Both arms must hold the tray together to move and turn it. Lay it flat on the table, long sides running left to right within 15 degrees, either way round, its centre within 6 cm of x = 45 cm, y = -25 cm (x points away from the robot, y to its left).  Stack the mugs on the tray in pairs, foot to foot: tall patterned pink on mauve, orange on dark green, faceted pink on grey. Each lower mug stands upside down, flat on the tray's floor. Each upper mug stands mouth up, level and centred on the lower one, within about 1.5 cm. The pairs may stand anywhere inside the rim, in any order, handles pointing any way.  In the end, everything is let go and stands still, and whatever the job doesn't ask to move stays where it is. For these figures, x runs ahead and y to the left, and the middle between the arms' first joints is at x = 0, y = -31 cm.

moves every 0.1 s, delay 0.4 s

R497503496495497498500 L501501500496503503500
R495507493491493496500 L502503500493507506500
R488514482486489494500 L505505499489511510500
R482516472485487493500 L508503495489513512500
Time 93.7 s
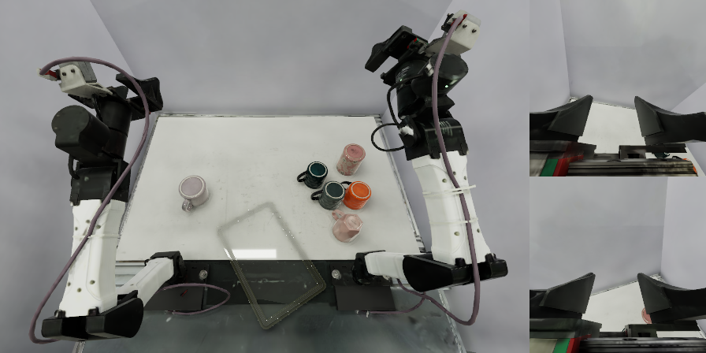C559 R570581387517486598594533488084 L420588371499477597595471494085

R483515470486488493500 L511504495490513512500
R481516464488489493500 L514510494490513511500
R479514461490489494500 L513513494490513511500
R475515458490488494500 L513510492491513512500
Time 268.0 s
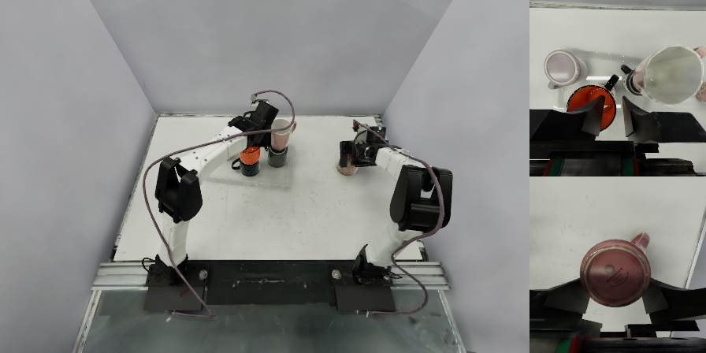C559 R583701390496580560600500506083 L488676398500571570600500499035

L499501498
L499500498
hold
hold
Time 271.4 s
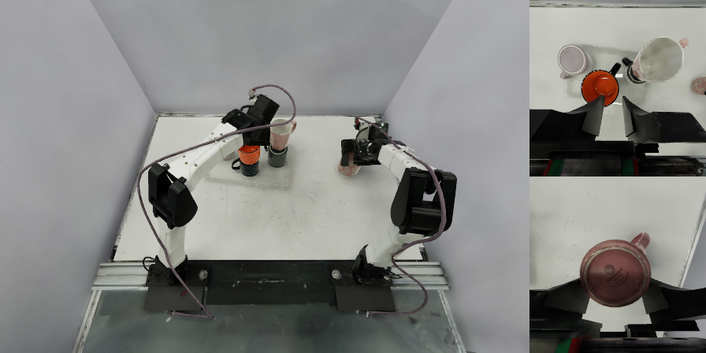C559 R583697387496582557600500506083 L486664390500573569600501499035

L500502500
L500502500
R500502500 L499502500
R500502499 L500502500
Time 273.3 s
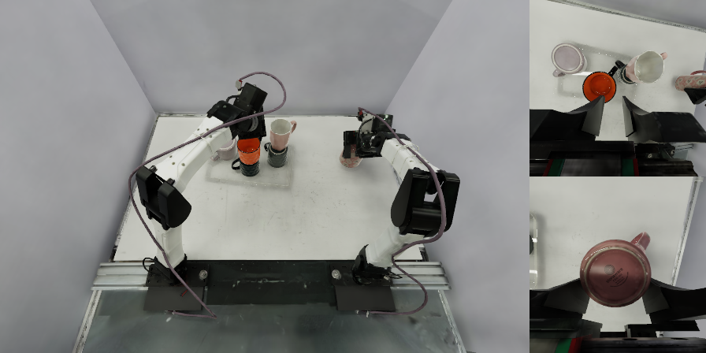C559 R583687392495578562600502507083 L485652391514572568597477504035

R466466480502502530490 L506452477490506470508
R459466479503502531490 L506451475490507470505
R454469476502501532490 L507451474490508470505
R452475474501501532490 L508451474491510469500
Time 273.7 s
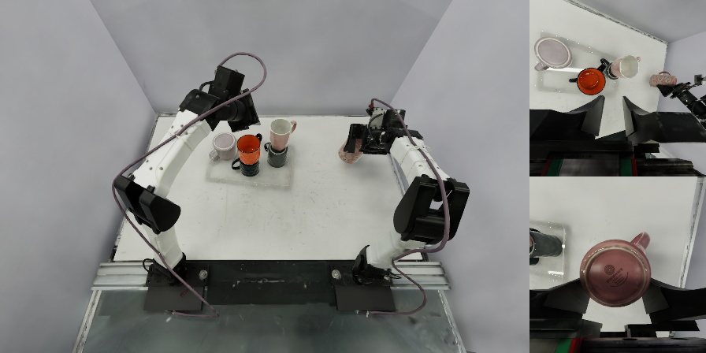C559 R580677390482574565598521503083 L484638388533568566587451506040

R450480476501501531490 L509457476491511471500
R450481480501501530490 L510463478491511472500
R455484485502499525490 L511471483493510477500
R455481487503499524490 L511477487495510479500
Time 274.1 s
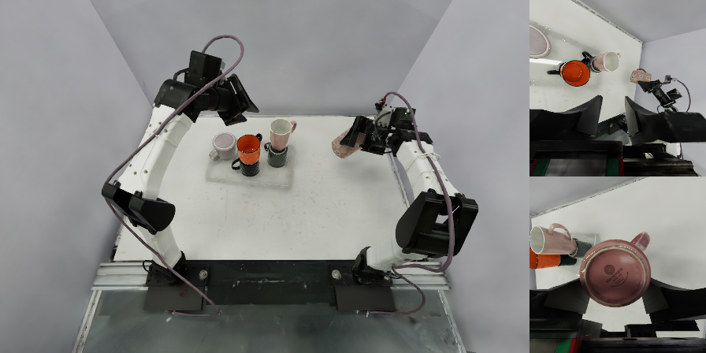C559 R570665385467563570589545501083 L483623384551560562571430509045

R456479488503499524490 L510483490496510481500
R461483488503500521490 L508489493496510483500
R458481487503499522490 L507492496498508488500
R457479488504499523490 L507494497499507492500
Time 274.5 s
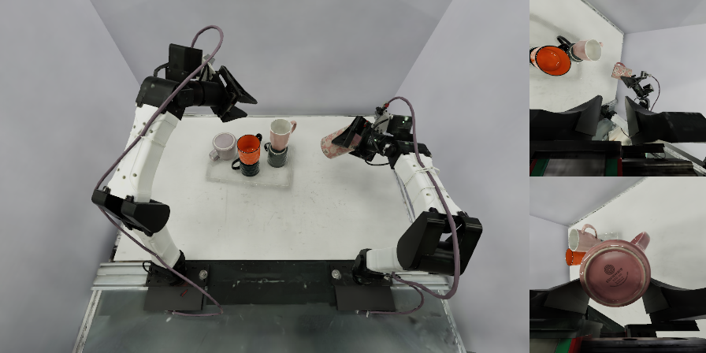C559 R559660381456553573577564500083 L484614380566551555555417511045

R462482490503500521490 L506495497500506494500
R460480490504500521490 L505497496500505496500
R460478491504501522490 L504498497500505497500
R465481493504501520490 L503500497500504498500
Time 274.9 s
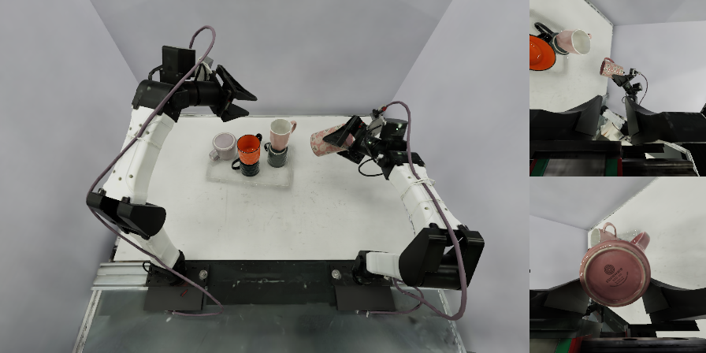C559 R548654377449542575563577500083 L485612379573545551545412512045

R465479494505502521490 L502500498500503498500
R466477496505504522490
R471480498505505519490
R469476497506505521490
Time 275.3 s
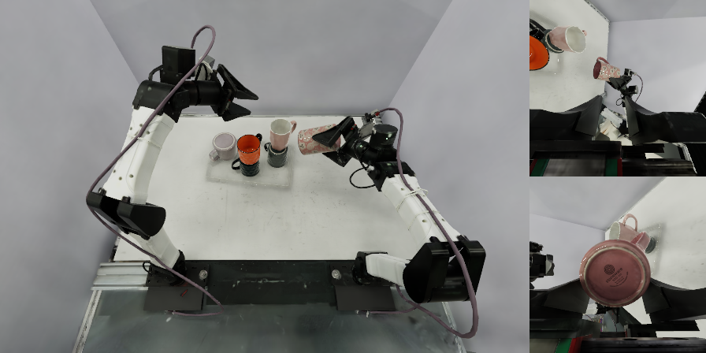C559 R535649373440530574547588502083 L486611378576543549543410511045

R469473498507506523490
R477476500506506520490
R476474499507506523490
R477473501507507524490
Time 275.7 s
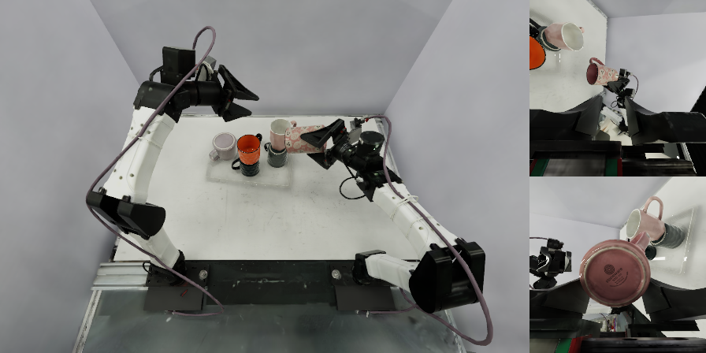C559 R524645370436519574531595503083 L486612378578542547542410510045

R482478503506507521490
R482482503505506521490
R488485505505507520490
R491488506504508519490
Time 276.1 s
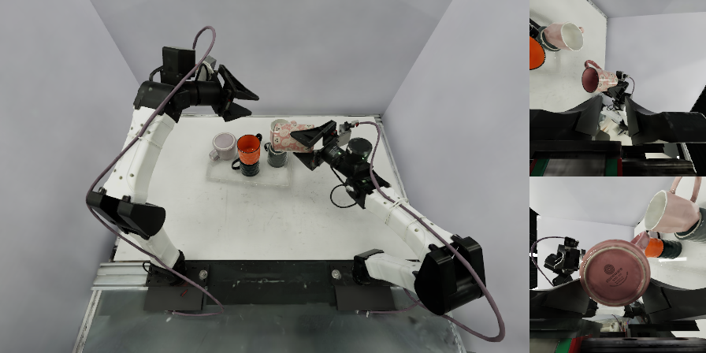C559 R514638368435505576513599505083 L486612378578542547542410510045

R493490504504506516490
R496489504504506516490
R498489504505506516490
R498491503505506516490
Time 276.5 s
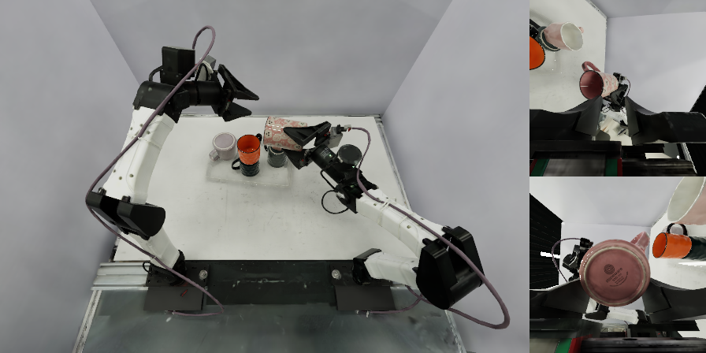C559 R507634367437493577497600507083 L486611378578541548542410510045

R497494501504505516490
R499494501504505514490
R500493501504505516490
R501492500504505519490
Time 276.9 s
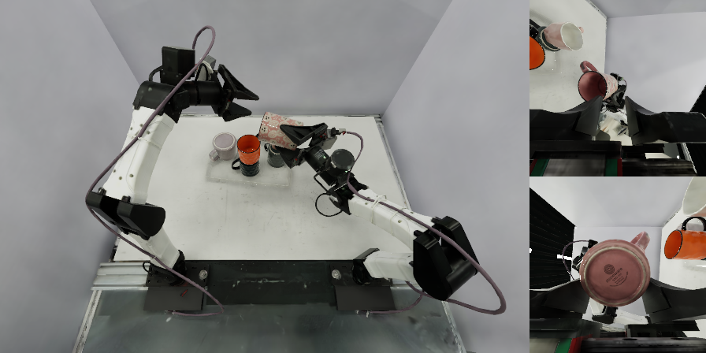C559 R504632368439484578486599509083 L486611378578541548542410510045

R503494500504505517490
R505497499503504512490
R508497499503504508490
R509496499503504506490
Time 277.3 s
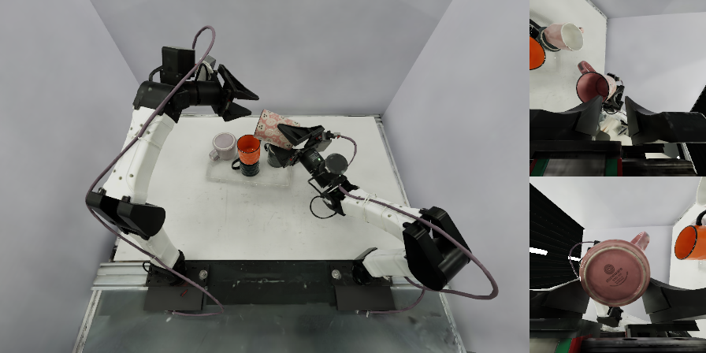C559 R501630368443477579475596510083 L486611378577542548542410510045

R508498499503503505490
R507501499502503504490
R505502500501502503490
R503502500
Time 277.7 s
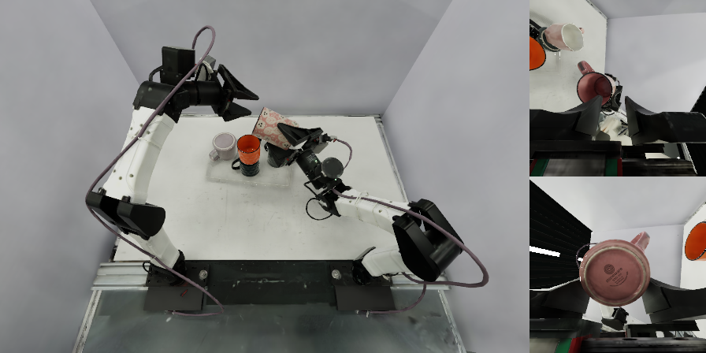C559 R501629368445472579468594512083 L486611378577542548542410510045

hold
hold
hold
hold
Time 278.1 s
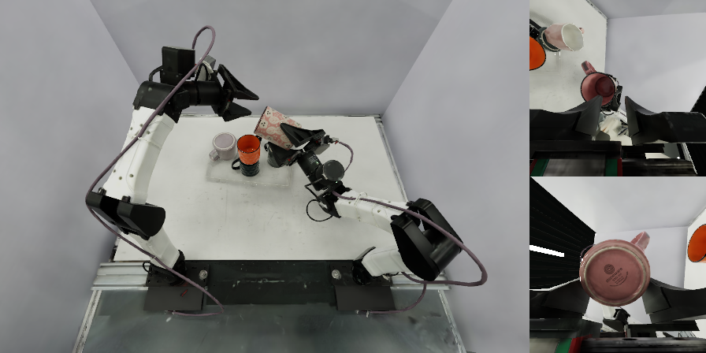C559 R503630368448469580465593513083 L486611378577542548542410510045

R498502500
R498502500
R498502500
R499502500
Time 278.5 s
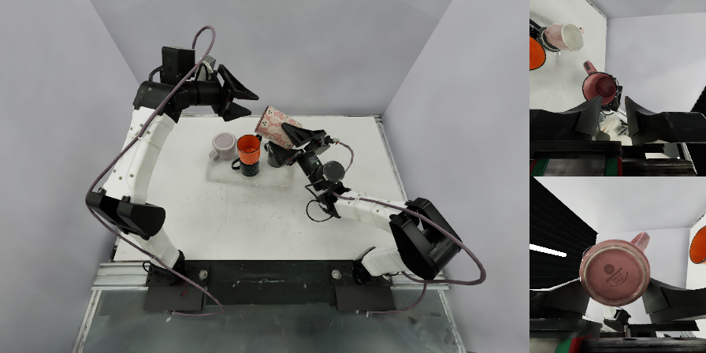C559 R503629368449468580464592515083 L486611378577542548542410510045

R499502500
R499502500
R499502500 L509504508
R499502501 L518508516
L527512517
L532513517
L533511512
L523505509
L519505509
L516508508
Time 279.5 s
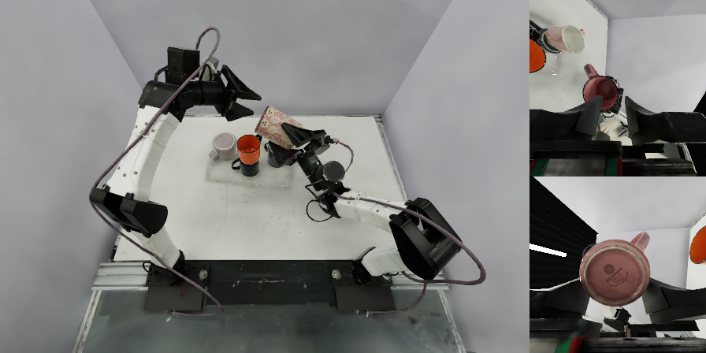C559 R503629368449468580464592514083 L490615380577543547544411511045

L517509507
L517508505
L516506505
L515507505
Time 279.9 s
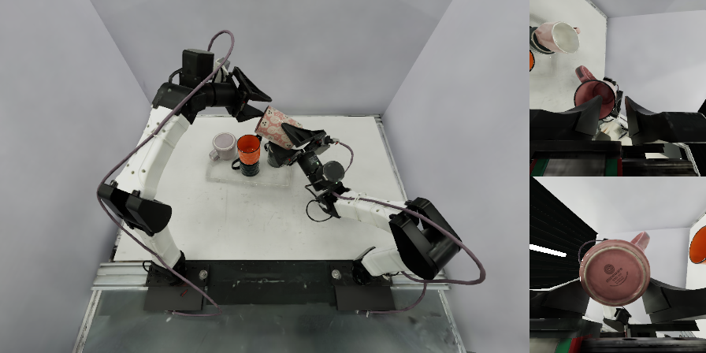C559 R503629368449468580465592514083 L495615381577542548543410510045

L515507504
L514507503
L511504503
R500498500 L509502504
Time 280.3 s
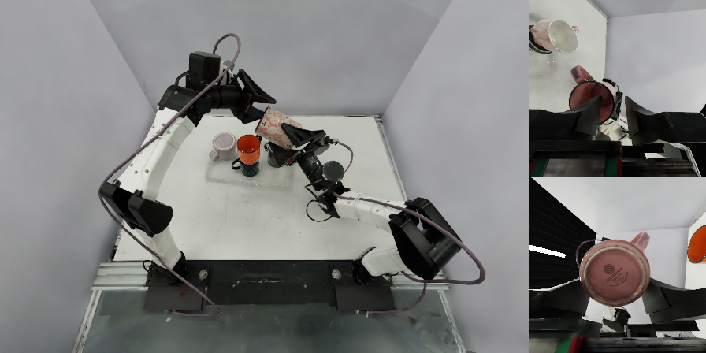C559 R503630368449469580465593514083 L498617380577542548543410510045

L507500504
L506500504
L507500503
L507500503
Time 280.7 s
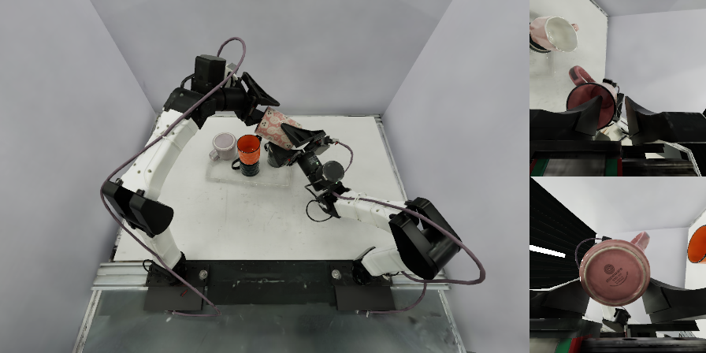C559 R503630368449469580465593514083 L500619380577543548544411511045

L506501503
L504502503
L502503504
L501504503
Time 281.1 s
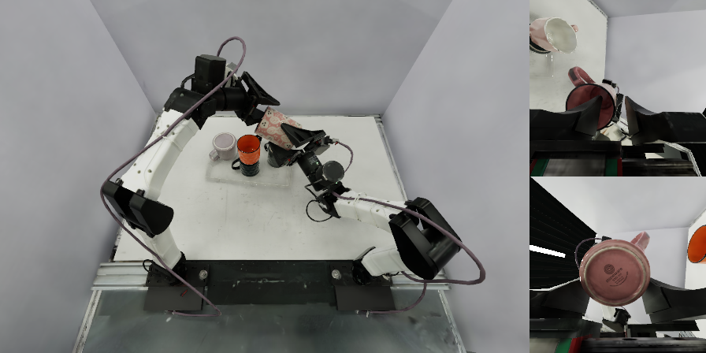C559 R503630368449469580465593514083 L501618380577542548543410510045

L501504502
hold
hold
hold
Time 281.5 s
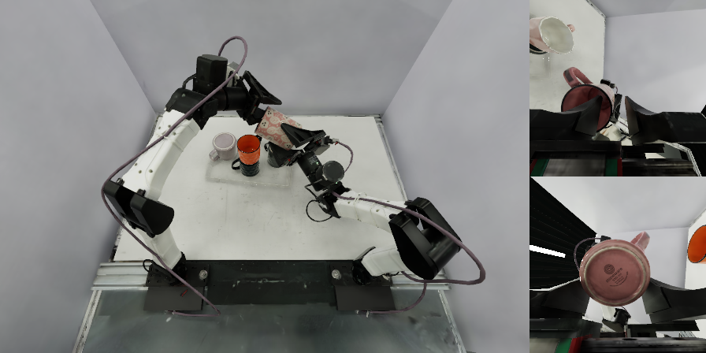C559 R503630368449469580465593514083 L502618381577542548542410510045

L499501498
L499504497
L499504497500500500460
L499500496501500500460
L498492495502500499466
R501495498501500502484 L498492495503501500489
